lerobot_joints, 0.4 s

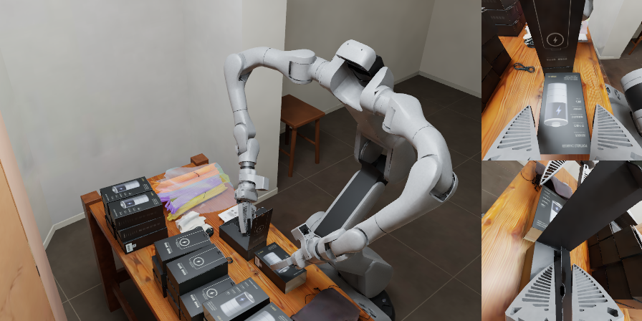R joints 40 -71 -156 -121 3 -1 -20, 386 -101 90, 46 64 -62, 79 4 62, 30. L joints -48 66 149 -109 -43 -8 -24, 363 110 96, 2 -66 -75, -100 -4 0, 113. Base. Head 0 49. Camera 1180 1017 1353, -47 -68 -56, -83 56 0
{"right_j1.pos": 40.4, "right_j2.pos": -71.3, "right_j3.pos": -156.4, "right_j4.pos": -120.9, "right_j5.pos": 3.4, "right_j6.pos": -0.6, "right_j7.pos": -19.5, "right_grip.pos": 25, "left_j1.pos": -47.6, "left_j2.pos": 66.3, "left_j3.pos": 149.5, "left_j4.pos": -108.5, "left_j5.pos": -43.4, "left_j6.pos": -7.9, "left_j7.pos": -23.8, "left_grip.pos": 94, "forward.pos": 0.0, "left.pos": 0.0, "turn_left.pos": 0.0, "pan.pos": 0.0, "tilt.pos": 49.1}

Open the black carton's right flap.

{"right_j1.pos": 40.1, "right_j2.pos": -70.7, "right_j3.pos": -156.0, "right_j4.pos": -120.2, "right_j5.pos": 3.7, "right_j6.pos": 0.1, "right_j7.pos": -19.3, "right_grip.pos": 25, "left_j1.pos": -47.6, "left_j2.pos": 66.3, "left_j3.pos": 149.5, "left_j4.pos": -108.5, "left_j5.pos": -43.4, "left_j6.pos": -7.9, "left_j7.pos": -23.8, "left_grip.pos": 95, "forward.pos": 0.0, "left.pos": 0.0, "turn_left.pos": 0.0, "pan.pos": 0.0, "tilt.pos": 49.0}
